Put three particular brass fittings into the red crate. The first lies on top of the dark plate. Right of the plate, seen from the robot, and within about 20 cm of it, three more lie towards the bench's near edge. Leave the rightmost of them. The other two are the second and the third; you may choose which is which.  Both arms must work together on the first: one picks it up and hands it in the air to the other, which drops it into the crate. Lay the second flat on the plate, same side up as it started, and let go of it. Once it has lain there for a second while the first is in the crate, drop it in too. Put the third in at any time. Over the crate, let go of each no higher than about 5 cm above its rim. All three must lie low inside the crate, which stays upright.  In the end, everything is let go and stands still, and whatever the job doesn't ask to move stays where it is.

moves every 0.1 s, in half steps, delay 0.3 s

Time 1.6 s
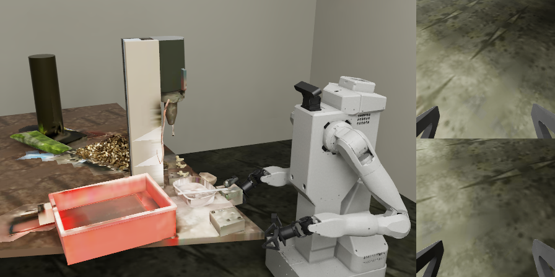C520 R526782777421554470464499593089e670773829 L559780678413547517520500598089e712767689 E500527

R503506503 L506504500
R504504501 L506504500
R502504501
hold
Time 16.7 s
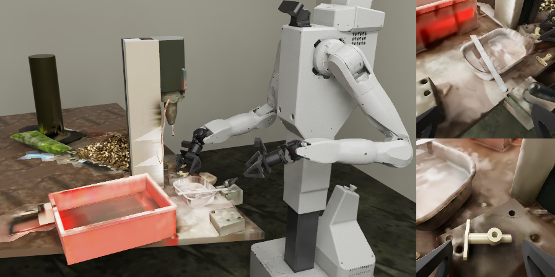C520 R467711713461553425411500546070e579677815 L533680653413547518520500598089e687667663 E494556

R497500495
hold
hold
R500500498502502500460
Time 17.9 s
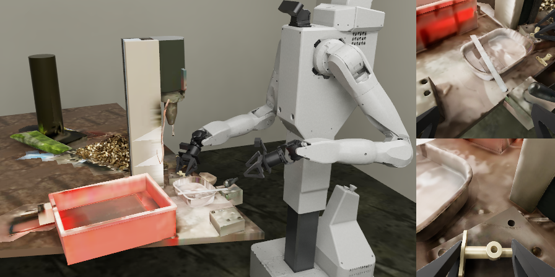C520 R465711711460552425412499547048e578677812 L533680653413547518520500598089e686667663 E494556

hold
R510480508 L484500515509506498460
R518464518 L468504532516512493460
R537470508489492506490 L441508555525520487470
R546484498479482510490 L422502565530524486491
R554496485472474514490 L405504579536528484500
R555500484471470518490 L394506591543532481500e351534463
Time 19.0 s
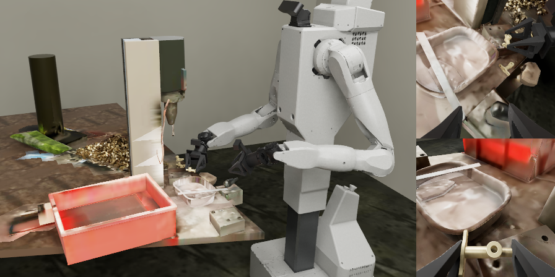C520 R479705708472529408404493527048e583676819 L516685672429549551539466586045e662675657 E494556

R504464511493484539490 L354508633562546469500e275496481
R502466509495486532490 L356506632562546469500e272484484
R498470508496490526490 L367502618557542472500e288476484
R496474507498492520490 L378498606551538474500e305470483
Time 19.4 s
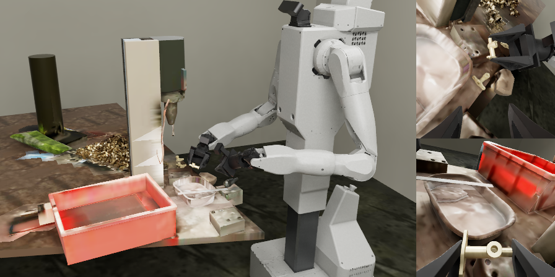C520 R482699709477515404408463516048e583675823 L504689686444542571546445569045e642677653 E494556

R497482503497494514490 L397496584542530479500e336466482
R500486502498496510490 L414494563533524483500e365466480
R500490500 L438492538521516488500e405472485
R498494500 L460490516510508494500e443480489
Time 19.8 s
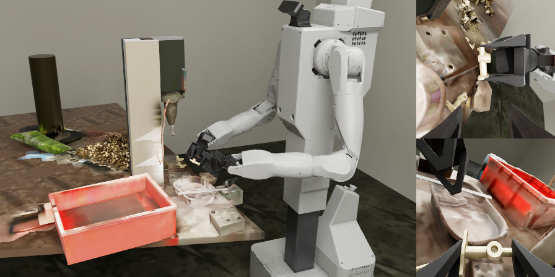C520 R482695711481510402413451512048e581674825 L491691699460531586548427549045e622675652 E494556

R498496500 L482490500
R498494500 L497492497
R498494500
R498496500
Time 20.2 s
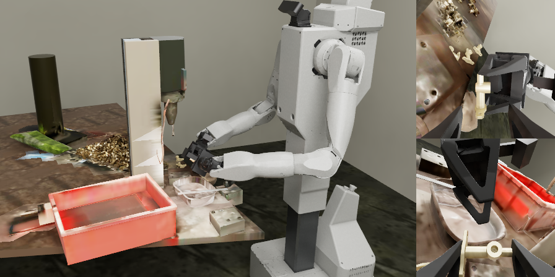C520 R482694711482510402414450511048e581674826 L483689705468524592548421538045e609672650 E494556

R498496502
R498496500
R500496500
hold
hold
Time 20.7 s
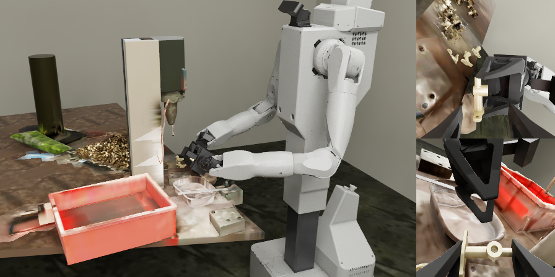C520 R481694711482509402414449511048e580674826 L483689705468524592548421538045e609673651 E494556

hold
L494508517
L488518534
L484520546
L483510558e477494509
L485502542e480490496
L483494523
L483494494
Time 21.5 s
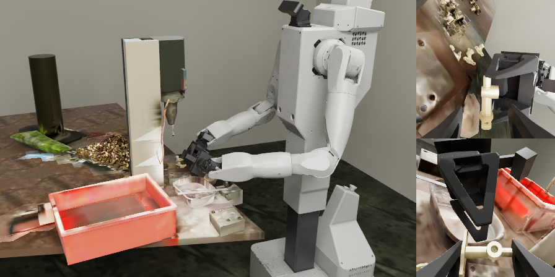C520 R481694711482509402414449511048e580674826 L482695713468524592546420537045e607673653 E494556

L489492495
L497494497
L496494499
L496494499
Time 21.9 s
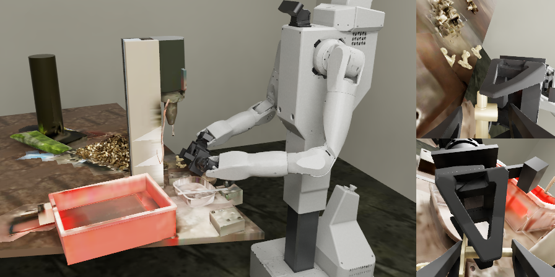C520 R481694711482509402414449511048e581674826 L481695716469524592547420537045e605672653 E494556

L496494499
L497496497
L496496499
L498496500
L498496500
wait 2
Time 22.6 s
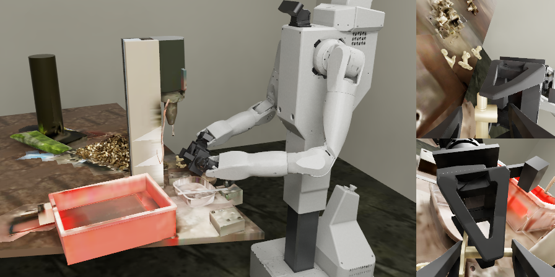C520 R481694711482509402414449511048e581674826 L480695716468524592547420537045e605672653 E494556

L500498500500500502460
L500498498500500500460
L502498500500500500470
L500496502500500500482
L500498500500500500482
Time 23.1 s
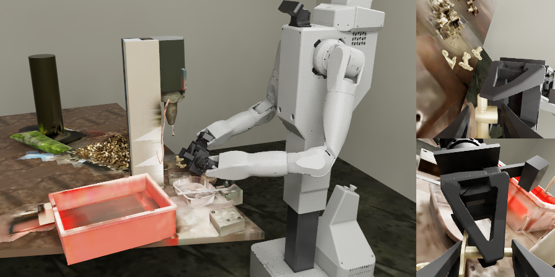C520 R481694711482509402414449511048e581674826 L480694716468524592548421538019e605672653 E494556

L500500500500500500482
L500498500
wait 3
R500498500500500500520
R500498500500500500520
R500498500500500500519
hold
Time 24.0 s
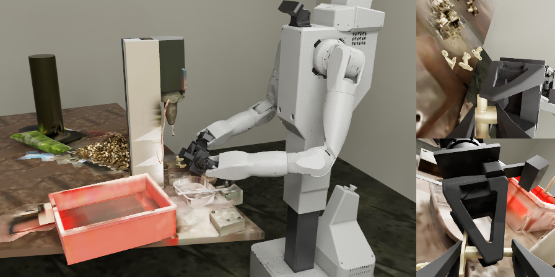C520 R481694711482509402414449511048e581674826 L480694716468524592548421538019e605672653 E494556

hold
hold
hold
hold
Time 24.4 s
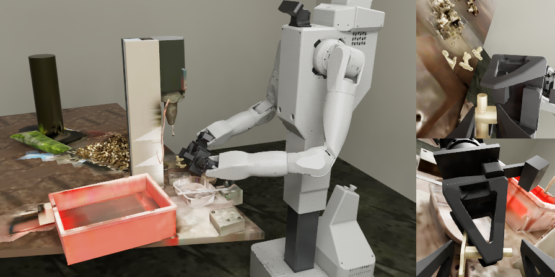C520 R481694711482509402415449511066e581673827 L480694716468524592548421538019e606672651 E494556

hold
R503498513 L509494479
R505498524 L515488458
R505500542 L523478433497500505490
R506504555 L526474418494500509490e532472419
R503508550503506495500 L525480434484500525490e533468415
R499510541506512489500 L518486447473502539490
R496512528508518481500 L512480456467502546490
R495510521511522478500 L510470463469502548490
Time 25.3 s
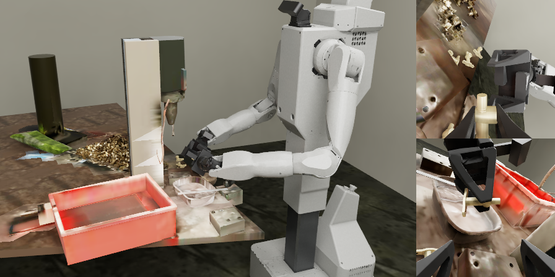C520 R481694720480510402414450512066e583672831 L484691703466525591554427541019e610669642 E494556

R493512521511524476500 L512470466471504547490
R491512523511524478500 L514478462472502545490
R489514524511526478500 L510482453470502545490
R489514522511526478500 L506482444470502545490
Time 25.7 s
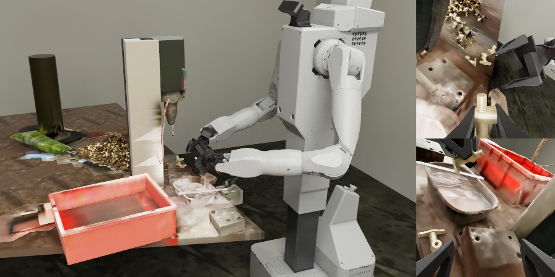C520 R480697725468521407411461522066e587671835 L485685696457531585575460553019e616664631 E494556

R492512519509524477500 L494476427475488531490
R491514521509524475500 L484472417481474520490
R487512522509526477500 L473468400490460508490
R487512522509526477500 L467474390496452499490
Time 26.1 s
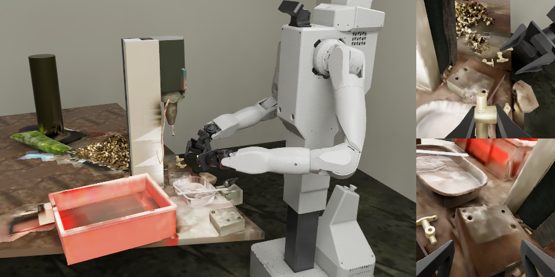C520 R476701731457534417411473535066e591671835 L485682685446535577580494559019e622661624 E494556

R490512518509524477500 L458474382499450494490
R490512518511524478500 L456472384499452494490e502512519
R487510520511524478500 L452470383499452496490e491514525
R486508519509524477500 L449468386500452498490
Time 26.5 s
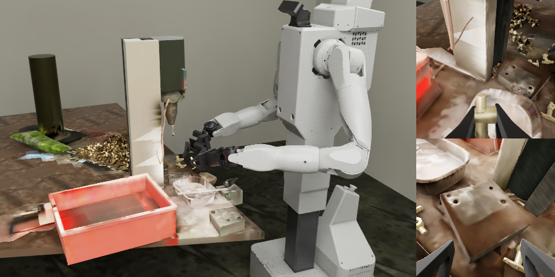C520 R473704736449548429415484549066e593673833 L478676662424537553557500582019e626660621 E494556

R486508519509526477500 L448478392499452496490
R482506518509526479500 L444478393499450494490
R485504513508522481500 L431484405501456496490
R487504512508520481500 L420498419501466496490
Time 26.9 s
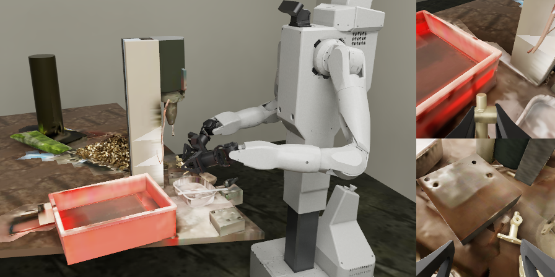C520 R471709742447563443423492563066e594675828 L468671637412541523525500597019e623662625 E494556

R487502512506518483500 L406526436501476494490
R488502510505516487500 L397542447502482492490
R490502508505514489500 L403542464501488494490
R492504507504512491500 L415534475501490496490
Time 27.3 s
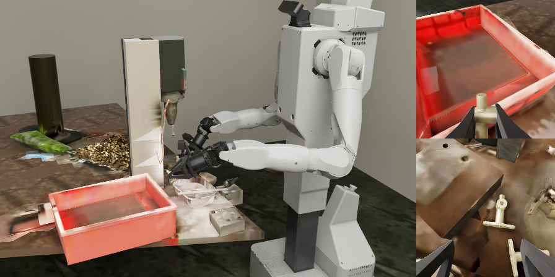C520 R469710745448573455432497573066e593677822 L454673618411545499499500600019e610663631 E494556

R493502505502510492500 L436524482500492498490
R493500505502506492500e436460584 L450518485500492498490
R493500513506504493500e439458583 L467512493
R484496527509506498500e450466561 L475506494
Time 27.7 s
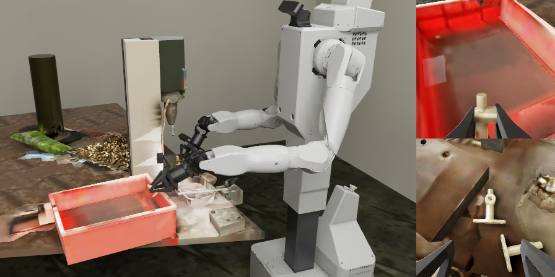C520 R468711745449577461439500580066e589677821 L438683612413549493492499600019e593660636 E494556

R486492519 L486500499
R493494505 L494496499
R501498494 L498494500
R503500495 L498494502
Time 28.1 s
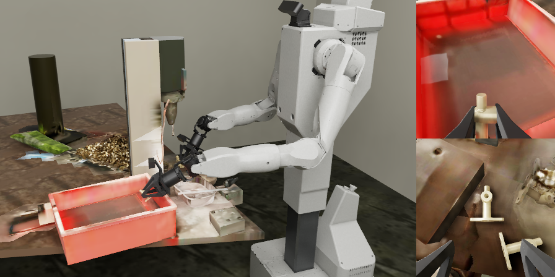C520 R466711749450579465441498581066e582672830 L433686610414550491489499599019e587658638 E494556

L498494502
L498496500
L500496500
hold
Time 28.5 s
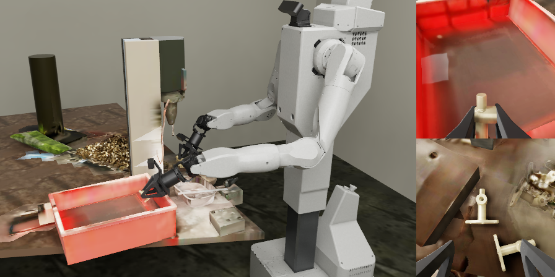C520 R466711748450579465441499581066e581672830 L433685610414550491489500599019e587657638 E494556

hold
hold
R493508492500500500490 L500498500500498498528
R489520483500500500490 L500498500500498498528
R482528478498500500494 L500498502500500500524
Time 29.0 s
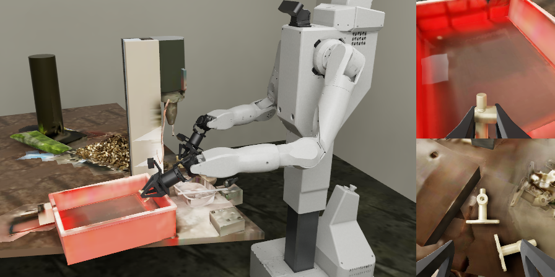C520 R466711748450579465441499581066e581672830 L433685610413549491489500599019e587657638 E494556

R475524476e466490497 L500498500500500500505
R475522482e462486504
R475516491
R474508505
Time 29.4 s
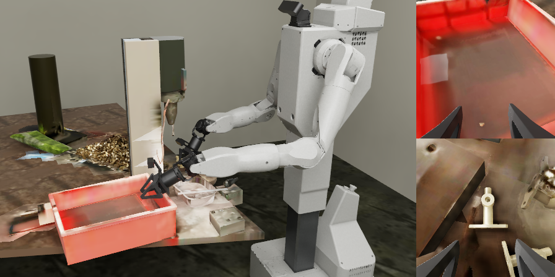C520 R465718743452580463441502581056e579672828 L433685611414549491490499599045e587657638 E494556

R483510502
R492504500e483488511
R498504502e487488512
R499506504
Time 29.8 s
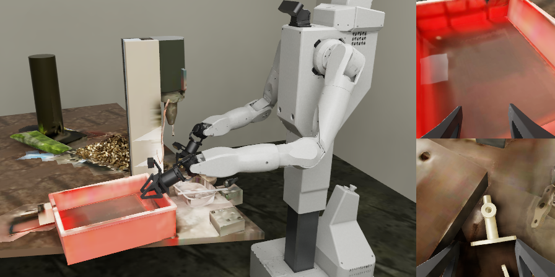C520 R462720741452579463441502581056e574671828 L433685611414549491490499599045e587657638 E494556

R496504507
R498502508
R498502508
R499502506
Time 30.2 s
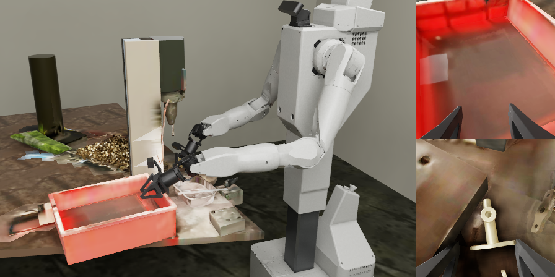C520 R461720741452579463441502580056e572670830 L433685611414549491490499599045e586657638 E494556

R499502506
R499502506
R499502506
R499502504
hold
R499500504
R499502504
R499500504
R499502504
R499502506
R495502505503490503500
R489504506503480503500
R490506506504480501500
R490506510504486499500e458464534
R492504510504494501500e473476523
R494504507
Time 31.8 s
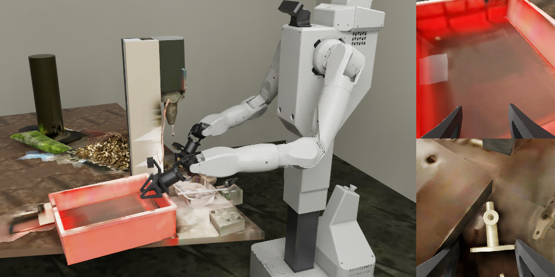C520 R460720740455578457432501574056e568667833 L433685611414549491490499599045e586657638 E494556

R496504509
R498504508
R498504508
R498504508
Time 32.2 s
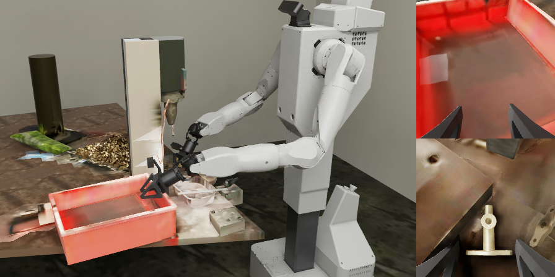C520 R459720740456578456430501571056e564664836 L433685611414549491490499599045e586657638 E494556

R498504508
R498504508
R498504508
R498504508
R499504506
R499504506
R498504508
R498504508504502501460
R498504508504502501460
R498504510504502501460
R500502508504502501460
R501502506502502500460
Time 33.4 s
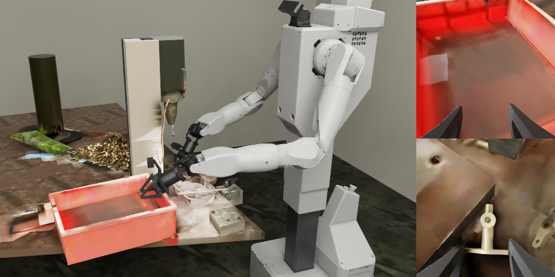C520 R460720740456579456430500572043e564664836 L433685611414549491490499599045e586657638 E494556

R503502507
R503502507
R503502505
R503502505
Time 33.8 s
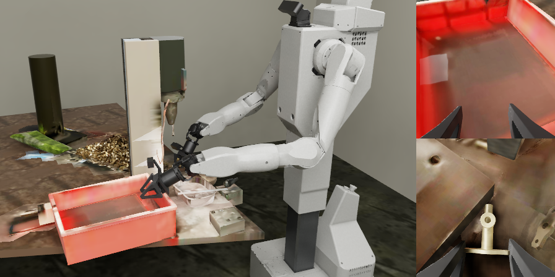C520 R460720740455578457430500572043e565664835 L433685611414549491490499599045e587657638 E494556

R503502505
R503502505
R503502505
R501502504
R501502504
R501502504
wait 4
R509478506 L518490510
R519458508 L535480518
R536428502498494498490 L562468534
R543402489494490501490e494464554 L586472537
R535416471491468502490e454432568 L605476552
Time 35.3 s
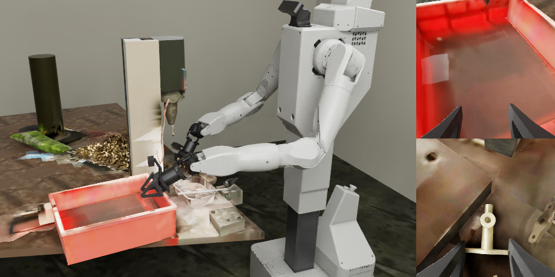C520 R461720744455581462432497573043e565663838 L434680613413548491490499599045e590659638 E494556

R517446469493448503490 L613476566
R500466473495444503490 L615488584499506496500
R489464477495448505490e420424530 L616500597499510494500
R492464472493452503490 L609516600500514490500
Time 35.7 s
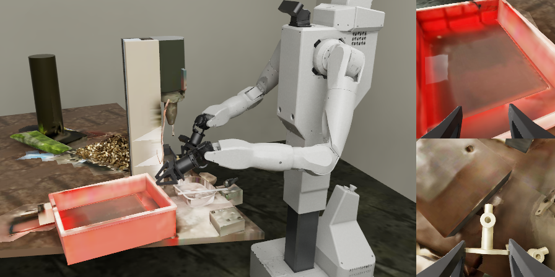C520 R472712742466582454419500559043e562655847 L451673622413549491489500599045e605666638 E494556

R497468469493456503490 L601530602501516488500
R492472459491468502490 L593534598500516490500e582502489
R495480450492476500490 L590536604500516490500e579498487
R497490440492484500490 L592536602498516489500
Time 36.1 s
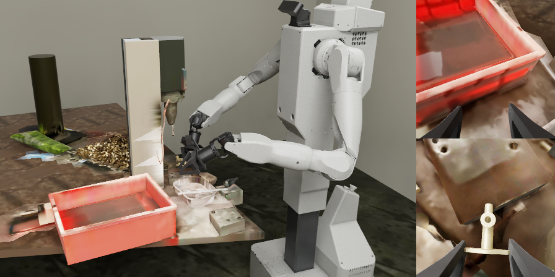C520 R472711741482582446405499530042e551645852 L472674641415553498497500600045e623671640 E494556

R496496434492492500490 L592534596498514489500
R504500446492496498490 L587532599500514492500
R511504461495494497490 L586534601500514490500e561490493
R514502474495494497490 L576530584500512492500e549486482
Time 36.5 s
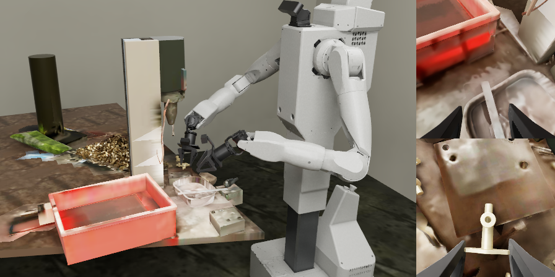C520 R469712735485581444403497522043e546644849 L489680660419558505508501600045e637671639 E494556

R515502477496496499490 L565522567499512494500
R517502479 L545510538497506497500
R517502479 L537510539499506496500
R517502479497496497490 L528510531501504496500e507484475
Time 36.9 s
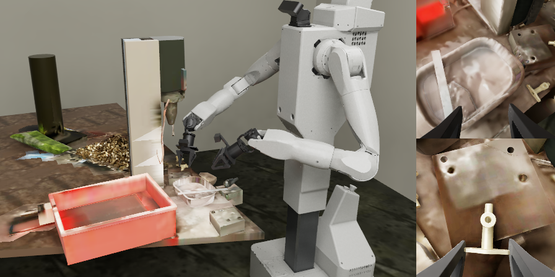C520 R468712733485581443402498522043e544645846 L503687679424563513517500599045e646671639 E494556

R517502479497496497490 L520508521e501480466
R517500479497496497490 L511502506
R517502479497496497490 L494490489
R517502479497496497490 L495490495
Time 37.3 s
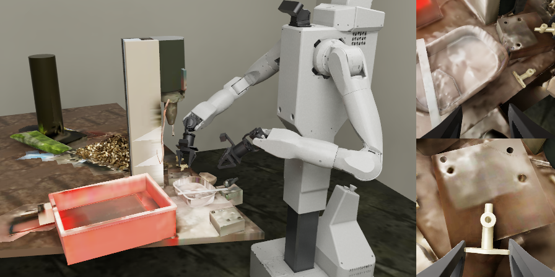C520 R468712733485581443403497522043e544645846 L510690687427566517520498598045e650670638 E494556

R517500479497496497490 L498494502
R517502479497496497490 L500496502
R516502481497496497490 L498496500
R518502481497496497490 L500496500
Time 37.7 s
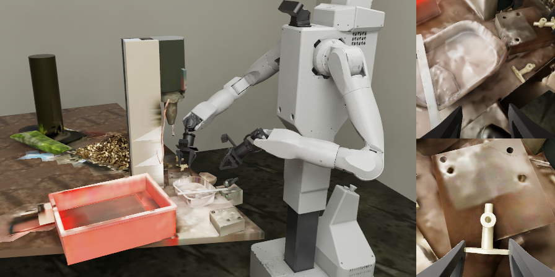C520 R468712733485581443403497522043e544645846 L510689685426565515519500598045e650668635 E494556

R519502480497496497490
R517502479497496497490
R518502481497496497490
R516500481497496497490
R517502479497496497490
R516502481497496497490
R519502480497496497520 L500498500500502500526
R519502480497496497520 L500498500500502500526
R519502480497496497518 L498498500500500500515
R527502477495494495500
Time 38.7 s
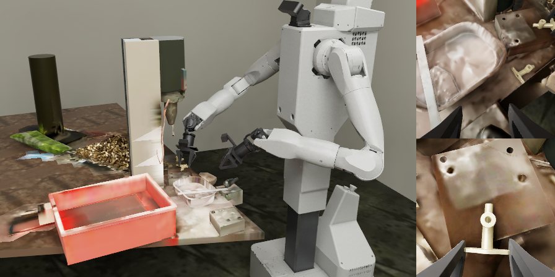C520 R468712733485581443403497522043e544645846 L510689685425565515519500598056e650668635 E494556

R529502478495492493500
R529504478495492493500
R530504476495494493500
R530502476495494495500
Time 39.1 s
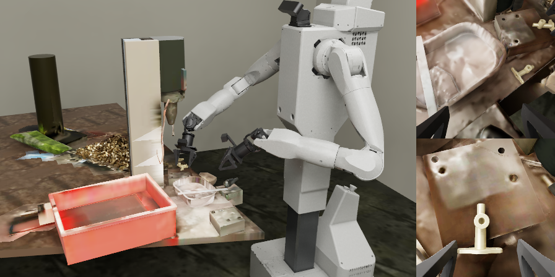C520 R466712733482580443403495523060e544645846 L510689685425565515520500598070e650668635 E494556

R529502478495494495500
R532490493495494493500 L494502509
R537476508495494493500 L486506519
R539458537495494493500 L474510533500500498500e458506505
R527440563497496497500 L466512542501500496500e445506506
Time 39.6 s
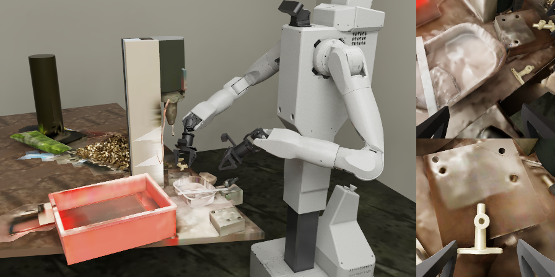C520 R466712733482580443403495523060e545644847 L509689685425565515520500598070e648668635 E494556

R509434590489508502500 L455512547499502496500
R503444595485516505500 L442510547
R513470569487512503500 L463506537
R528488566488510497500 L465512547503500497500e446504514
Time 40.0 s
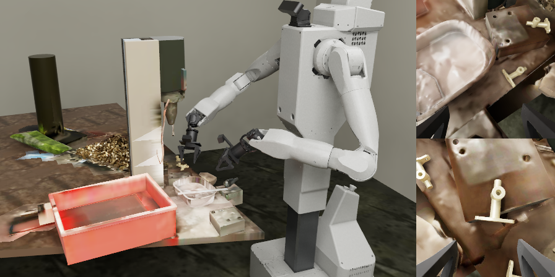C520 R471705745483580443403497524060e549638857 L504693691427567515520500598070e642670637 E494556

R521478535486508499500 L479510528e457492492
R514468548485510501500 L461514539498500498500
R509470543489508502500 L466496517
R508468557487510503500 L457508538498498498500
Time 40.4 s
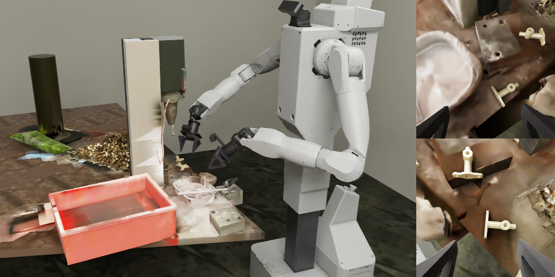C520 R471703761474576440407497536060e557629869 L498697702430569516521498598070e632673642 E494556

R511474541487508501500 L477506538e455492498
R518476551486508499500 L469518548e441492506
R513476542488508499500e522454529 L472500525
R508472557487510503500e521436533 L456504513496496499500
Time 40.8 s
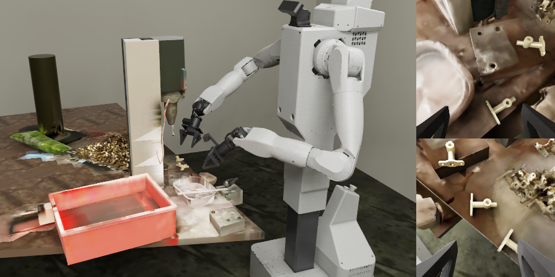C520 R470699774466572439411496545060e562620877 L492699707430570514519500598070e624673644 E494556

R509476543489508502500 L477504520
R521482554488510499500 L472510543e451492510
R512476539487508501500 L483506531e457484489
R509472553487510503500 L471506522498500498500
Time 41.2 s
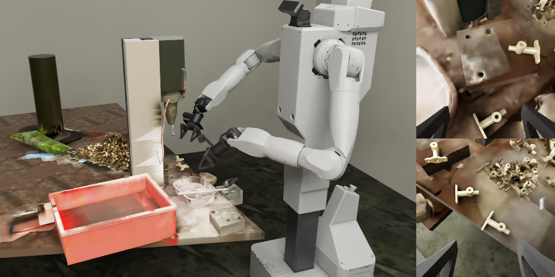C520 R470696787459568440415496553060e566609883 L486700711430570513519500598070e616672646 E494556

R506476538489508502500 L473494500
R508472549489510502500 L474506517
R506476536489506502500 L487504524e470488498
R507476544489508502500 L486508526e464486496
